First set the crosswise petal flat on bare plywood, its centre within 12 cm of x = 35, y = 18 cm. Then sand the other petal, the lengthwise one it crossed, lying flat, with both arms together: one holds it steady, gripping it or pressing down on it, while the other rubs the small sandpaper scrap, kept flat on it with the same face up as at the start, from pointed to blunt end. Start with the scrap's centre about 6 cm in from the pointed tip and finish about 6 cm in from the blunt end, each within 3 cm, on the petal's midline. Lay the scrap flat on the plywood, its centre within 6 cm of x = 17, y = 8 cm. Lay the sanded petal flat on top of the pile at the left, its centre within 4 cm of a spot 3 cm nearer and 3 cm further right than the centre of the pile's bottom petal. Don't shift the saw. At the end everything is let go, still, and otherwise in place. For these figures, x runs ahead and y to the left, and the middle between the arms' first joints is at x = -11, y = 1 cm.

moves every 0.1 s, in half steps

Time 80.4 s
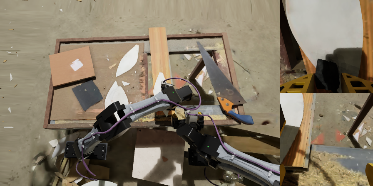C572 R557712292496560580599494509093 L530719306496598520599506488029

R491494511517510506500 L537480510517510484500
R491496509517508506500 L537476512517508484500
R491498509515508505500 L537474512517508484500
R493498507515508505500 L539472512517508484500
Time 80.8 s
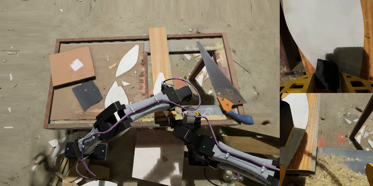C572 R554713293496557582600495509093 L530719306497598520599506487029

R497498506512508503500 L537472510517508484500
R503494506512508503500 L535474509515506484500
R507492505510508503500 L527474509511504487500
R509492505510506503500 L519474510509502489500
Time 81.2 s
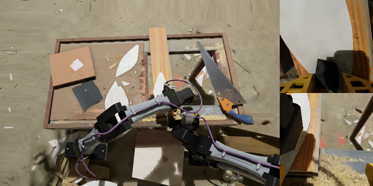C572 R553713293496556583600496508093 L533720306499597524599504484029

R509494505508506501500 L513474509507500491500
R508494503508506501500 L509476505505500493500
R508494503506504499500 L504480502
R508498501 L502486500
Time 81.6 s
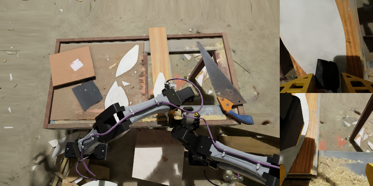C572 R554713293497553585600496506093 L535717307503596527599501484029

R504498502 L500496498
hold
hold
hold
hold
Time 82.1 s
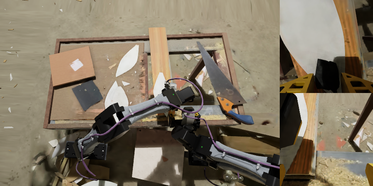C572 R554713293498552585600496505093 L535716307503596527599501484029

hold
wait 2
R495506507500502500500 L500506496
R489514511 L499510494498502500500
R485522516 L499516492
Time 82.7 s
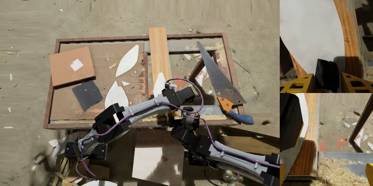C572 R554714294498553585600496505093 L535717307503596527599501484029

R482524520 L497522488
R487516515 L501516492
R487512511 L504516496
R491516507 L506514499
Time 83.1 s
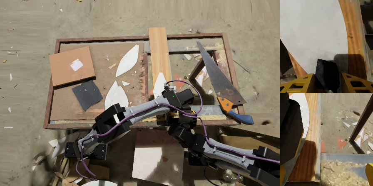C572 R552716296498552586600497504093 L534719306503596527598502483029

R496522504 L504514500
R500524500 L502516498
R500522500 L502518500
R500520500 L500518498
